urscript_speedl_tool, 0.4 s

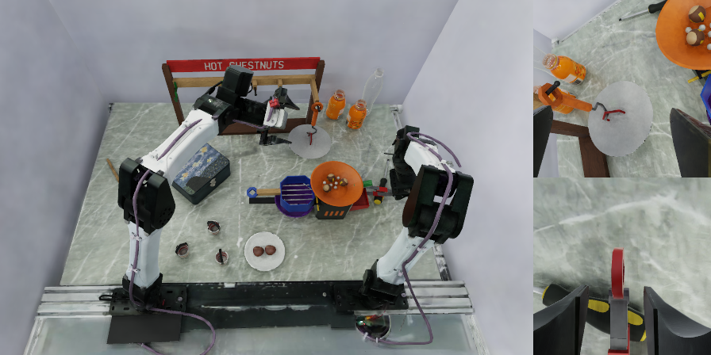R 452 891 498, 48 88 -3, -10 2 -100, 38. L 87 664 571, 96 29 -4, -19 53 -82, 88. Camera 953, 3 85 52, 100 -3 0

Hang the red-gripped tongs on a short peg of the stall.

speedl(in_tool([0.002, -0.001, -0.002, 0.00, -0.01, 0.01]), a=5) # right
rq_move(255) # right
speedl(in_tool([0.000, 0.000, 0.000, 0.00, 0.00, 0.00]), a=5) # left
rq_move(2) # left
